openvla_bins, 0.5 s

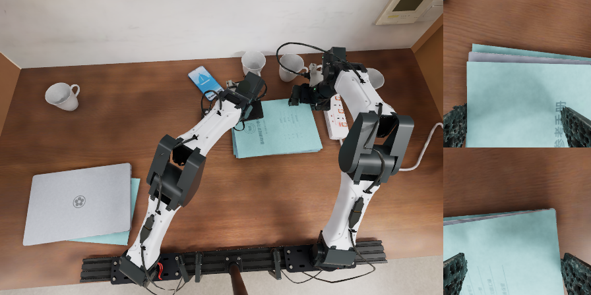R 288 -156 854, -19 14 97, 98 13 17, 84. L 76 -122 847, 15 -6 99, 97 -18 -16, 84. Camera 789, -1 -36 -93

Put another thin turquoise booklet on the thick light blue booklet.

141 127 129 128 137 129 237 111 122 133 131 120 125 236
